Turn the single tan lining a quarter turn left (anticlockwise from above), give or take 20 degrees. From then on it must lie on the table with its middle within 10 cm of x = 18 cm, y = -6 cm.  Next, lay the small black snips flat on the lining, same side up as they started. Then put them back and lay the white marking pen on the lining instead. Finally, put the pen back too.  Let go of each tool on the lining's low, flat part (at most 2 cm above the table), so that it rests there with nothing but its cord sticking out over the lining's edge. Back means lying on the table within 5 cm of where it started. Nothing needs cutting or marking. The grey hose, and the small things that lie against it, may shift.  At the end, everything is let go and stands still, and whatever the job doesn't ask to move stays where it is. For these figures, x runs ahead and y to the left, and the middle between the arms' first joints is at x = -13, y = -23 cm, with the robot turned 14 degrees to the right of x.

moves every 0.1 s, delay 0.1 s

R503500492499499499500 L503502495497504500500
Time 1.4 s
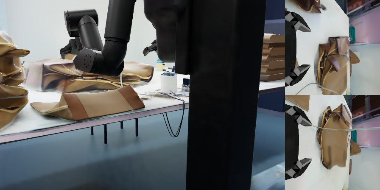C511 R506523648441559555569503572107e590519571 L416524588462558572588499547107e467520487

R506499485498498497500 L506503490494507499500
R510498476497497496493 L506503483491511499500
R512497471497496495493e519495506 L507503481490514499500e452479474
R515498470497496495490e532490514 L503504477489514500500
R520500471497496493494e535487517 L502505476488513500500
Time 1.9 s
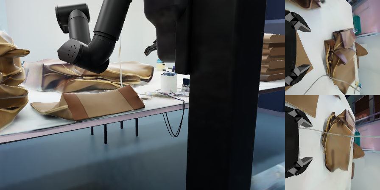C511 R508523637441564549565503576100e592518571 L422526581478569569596501529107e454515480

R520500470497496493493e531487513 L505506477488513500500
R518500470497496493495 L505506478488514500500
R516502471497496494492 L509506478488515499500
R514504472496496494494e532483509 L508506478488515499500
R515506472496497494492e540478510 L509507479488515499500e466453483
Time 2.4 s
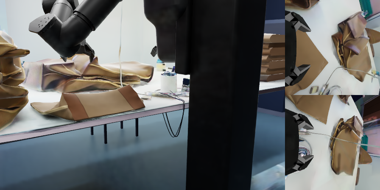C511 R516522622444573540560501580090e604514576 L426529570496582557600502503107e434498470

R516510471497496494495 L508506479489515499500e467448485
R515512472497496495493 L508507477488515499500
R515514475497497495495e527484493 L509507477488515499500
R515517478498498496493e529482492 L510506478489515499500e482461500
R515519477498498496495 L509506478489515500500e485465503
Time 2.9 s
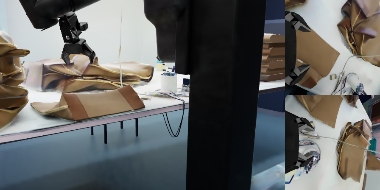C511 R523527609449579534555500583081e619506576 L432532559513592538597496476107e422478465

R513517480497499497494 L509506478488515500500
R510513485498499497500e517487495 L510505479488515499500
R506507492e518483507 L510505479489515499500
R503503496 L510506478489515499500
L511506478488516498500
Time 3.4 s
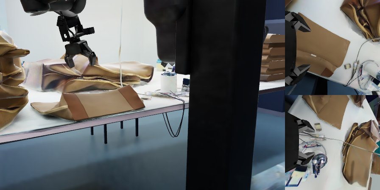C511 R528533602452582531554500584075e627500573 L437535548522597514587487453107e417467468

L511506478488516498500
Re507490508 L511506478489515499500
Re508489510 L511506479490514499500
R501501499 L507504486493509499500
L506503489494507499500
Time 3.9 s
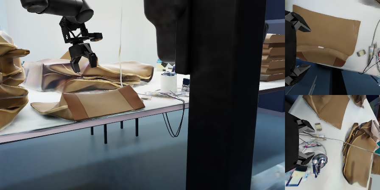C511 R528533602452582531554500584075e629497575 L441537537525596489573474436107e415465471

L506503490494508499500
L507503490495508499500
L505503492496507499500
Re504494504 L504502495497505499500
Re504494504 L503502496497504499500
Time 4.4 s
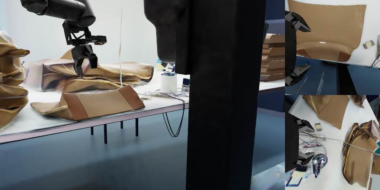C511 R528533602452582531554500584075e629497575 L444539533525594478564467431107e414464473

L503501495497504499500
L503502494497504500500
L504502494497505500500
L504501496498503499500
L502500499
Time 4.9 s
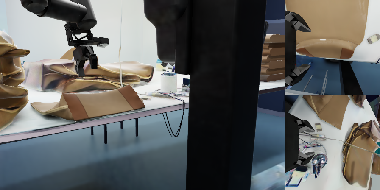C511 R528533602452582531554500584075e630496576 L445539530524593472559463429107e414464474

hold
hold
hold
L504514501499501499500
L508529501498502499500
L510531498497502498500
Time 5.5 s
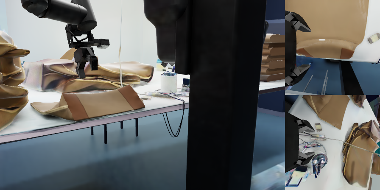C511 R528533602452582531554500584075e630496577 L446543530524593471558462428107e414466476

L510531496497502498500
L510531496497501498500
L511529495497501498500
L507517496
L506514495
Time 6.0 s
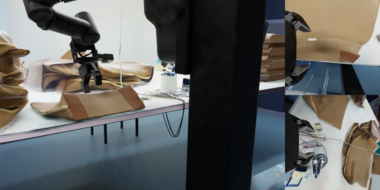C511 R528533602452582531554500584075e630496577 L450557530525591467556458428107e415473480

L505515495
L506514494
L505511494
L504510495
L504509495
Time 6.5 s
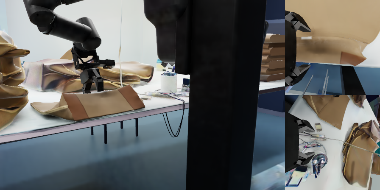C511 R528533602452582531554500584075e630496577 L451563528525591467556458428107e416476480

L504508496499501499500
L504507496
L504508496
L503506497
L502503498
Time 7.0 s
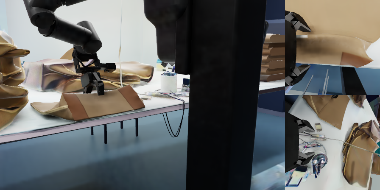C511 R528533602452582531554500584075e630496577 L453566527526591466555458428107e417477480

L501501499
L502501499
L502501499
L502501499
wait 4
L500500500500500500473
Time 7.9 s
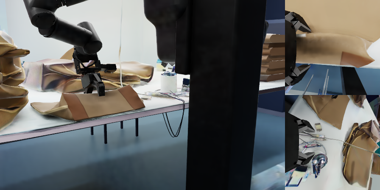C511 R528533602452582531554500584075e630496577 L453567526526590466555457428107e417478480

L500500500500500500473
L499500500500500500478
L499500500500500500483
L499500500500500500483
L499500500500500500483
L500495500
L500490500
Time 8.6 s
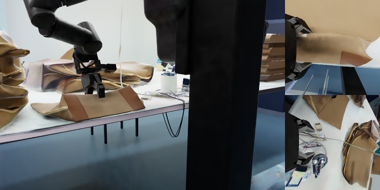C511 R528533602452582531554500584075e630496577 L453566526526590466555457428097e417477480

L499485500
L498482500
L498488501
L498495501
L499498501
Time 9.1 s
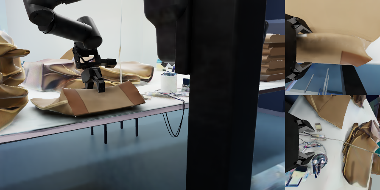C511 R528533602452582531554500584075e630496576 L453561526526590466554457428097e416475480

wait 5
R500504500 L510496502500495500490
R501508501500499501500 L521492503500490500490
R502513502500499502491 L533491507500487499490
R504514503501500502491 L537492508500485499490
R503510501500500501493 L528495507501489499490
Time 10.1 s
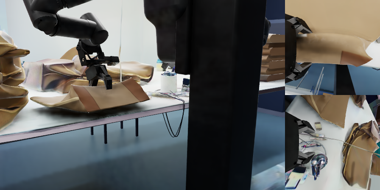C511 R528537603450581531552500585070e632495573 L461558528531590470566457438097e418479482

R503511500500499501492 L526497508501488500490
R503514504501499502494 L527497514501482501490e497497524
R505519501500499501490 L534495518501477501490e503509518
R506519501500499501493 L539493521500473500490e505511512
R505519501501499501490 L539492524500470499490e503507507
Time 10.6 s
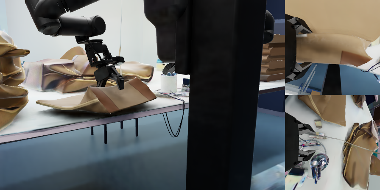C511 R529543605446578532551500586058e636491570 L472559530535591477575458450097e418481487

R505519501501499501493 L536492525499468499490e502503502
R504519500500499501490e506490503 L527495524498468500490
R505519502500499501493 L518499520497471501490
R505520502500499501490 L508502513498478500490
R505520502500499501493 L506501512499481499490
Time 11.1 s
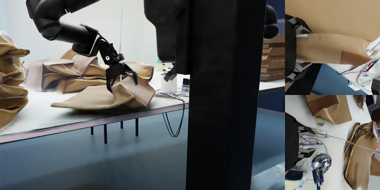C511 R530551607443575532549500587044e639486570 L484557541542590495590457488097e419483486

R504516501500499501492 L502501513499481500490
R504513502501500501495 L499501515499481500490
R503508501 L495501515500481499490
R502504499 L492500515500481499490
L487500515499481500490
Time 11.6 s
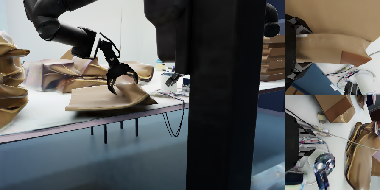C511 R532557608441574533549500587036e640485569 L483557549542590510588457519097e419482480

L484500516499481500490
L479501516500480500490
L476501516500480500490
L473504515500482500490
L474506514500484500490
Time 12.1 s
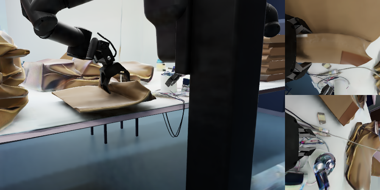C511 R532557608441574533549500587036e640485569 L473557558536590523577457548097e419480474

L480506509499488500490
L485508506499491499490
L487510505500493500490
L488510504500494500490
L492508503499495500490
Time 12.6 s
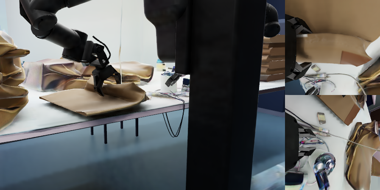C511 R532557608441574533549500587036e640485569 L464560562532590529567457560097e420479473

L493506503499496500490
L497506502
L498507502
L499508501500499499490
L500508500
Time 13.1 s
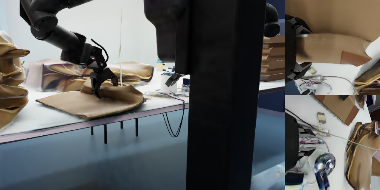C511 R532557608441574533549500587036e640485569 L461563563530590531564457564096e420480473

L500508500500499500490e504507499
L502505500e504506499
L502502499
hold
hold
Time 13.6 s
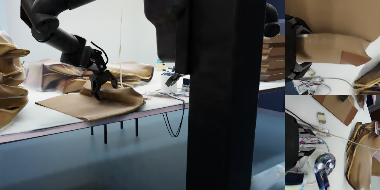C511 R532557608441574533549500587036e640485569 L461566563530590531563457564096e421482473

hold
L501500500499500500514
L501500500500500500510
L501500501500500499508
hold
hold
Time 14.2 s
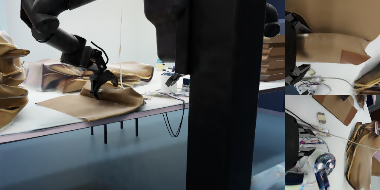C511 R532557608441574533549500587036e640486569 L461566563530590531563457564106e421481473

hold
hold
R497509502 L496486496
R494517503 L491473491
R491520504 L486467490
R490517505 L484468492
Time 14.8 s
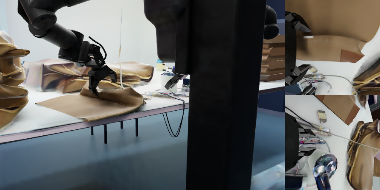C511 R531562608442574533549500587036e638488569 L459559561531590530563457565106e420477470

R490516505 L482468494
R491515505 L480468496
R494508503 L478470499
R497501501 L475471501
R498499501 L475474502
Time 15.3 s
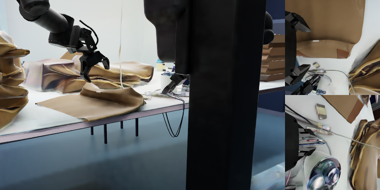C511 R528569610442574533549500587036e634494569 L451543559532590530563456564106e417467466

L482483502
L486487502
L487487501
L486487501
L489489501
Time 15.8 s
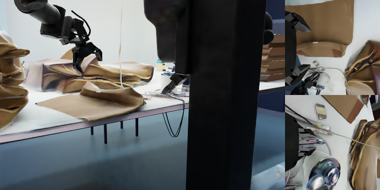C511 R527569610442574533549500587036e634494569 L444535560531590530563457564106e417463465

L491492501
L492493501
L493494500
L493494500
L493495500
